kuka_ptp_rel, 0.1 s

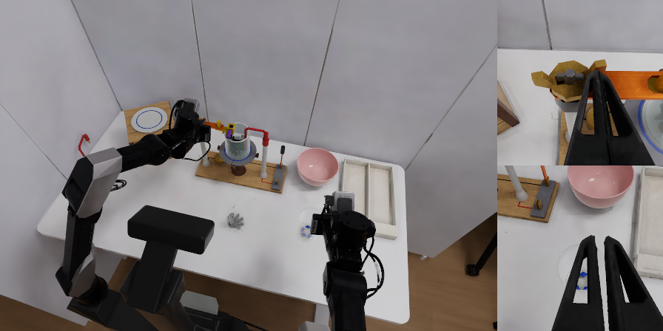R joints 2 61 -48 10 6 -3, 273 -303 279, 90 14 -42, 15 -99 0, 6. L joints -32 118 -98 6 30 -14, 499 112 251, 92 0 -40, 0 -100 0, 0. Camera -138 -195 965, 57 14 -81, 24 -97 0

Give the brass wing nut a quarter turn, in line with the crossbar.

R: GRIP(5.4)
L: PTP_REL {A1 0.67, A2 -0.91, A3 0.21, A4 0.47, A5 -0.62, A6 0.37}
L: GRIP(40.0)
